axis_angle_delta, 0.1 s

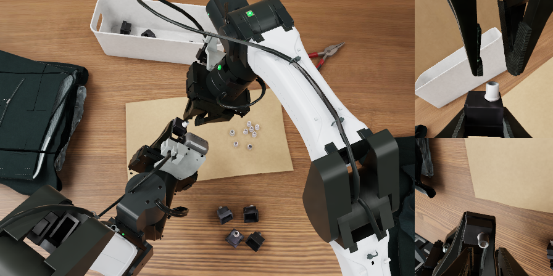R 389 35 166, -17 53 -83, -3 -85 -53, 22. L 380 68 129, 97 -21 -15, -25 -83 -50, 26. Camera 6 -7 910, 42 2 -91, 1 -100 -2

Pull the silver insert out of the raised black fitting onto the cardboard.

right position: 0.0 0.6 -0.5; rotation: 0.51 -0.83 -0.24 0.4; gripper: 2.3
left gripper: 0.0
